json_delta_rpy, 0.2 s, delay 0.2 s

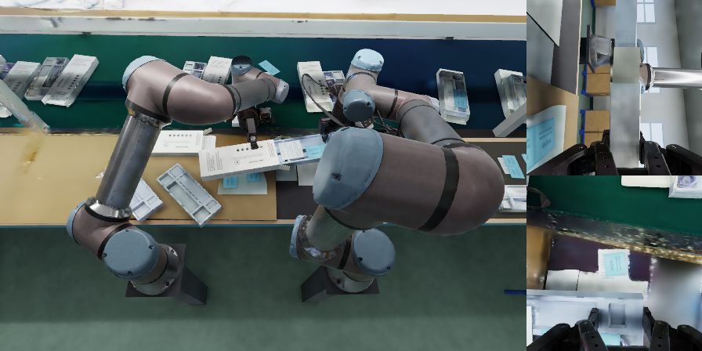R 417 -276 140, -7 7 -100, 16 -98 -8, 57. L 380 0 122, -99 -17 0, 0 1 100, 33. Camera -175 -5 930, 49 -3 -87, -1 -100 2

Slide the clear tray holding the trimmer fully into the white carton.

{"right": {"position": {"x": -4.1, "y": 22.5, "z": 0.1}, "grip": 0.34}, "left": {"grip": 0.00}}
